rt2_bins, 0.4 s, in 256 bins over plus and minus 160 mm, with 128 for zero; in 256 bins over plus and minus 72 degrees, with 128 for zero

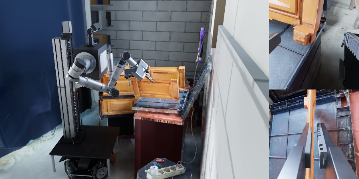R 473 8 265, 70 19 -69, -18 -89 -43, 6. L 308 223 159, 20 -84 -51, -98 -20 -6, 76. Camera 509 -1778 840, -9 93 -34, 100 10 0

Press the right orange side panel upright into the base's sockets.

0 123 100 137 97 135 125 255 128 128 128 128 128 128 42
